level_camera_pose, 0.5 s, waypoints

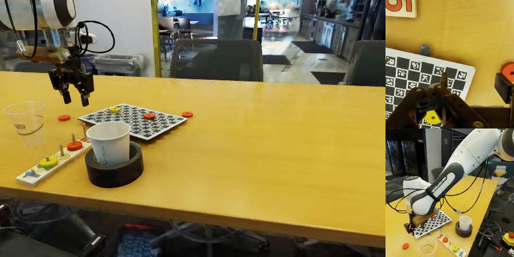R -361 274 751, -1 100 1, -95 -1 32, 60. Camera 349, 0 44 90, 100 1 0
R410568438499600501405499532060

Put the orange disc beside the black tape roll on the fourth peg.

R391578449500600500406500533060
